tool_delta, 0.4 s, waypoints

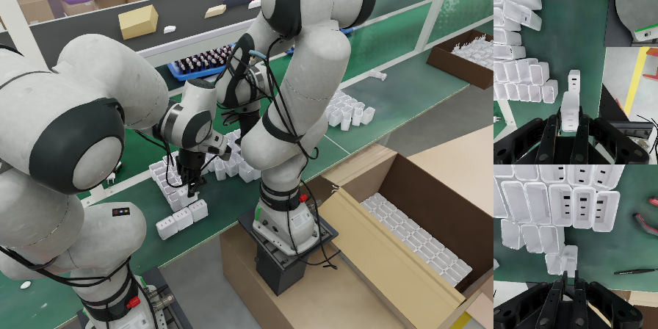R 31 816 854, 16 94 -31, 80 6 59, 18. L -176 757 646, -19 97 -11, 59 2 -81, 32. Camera 901, 0 71 71, 100 0 0

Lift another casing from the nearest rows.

R503507501494499503499 L494503502497496501468
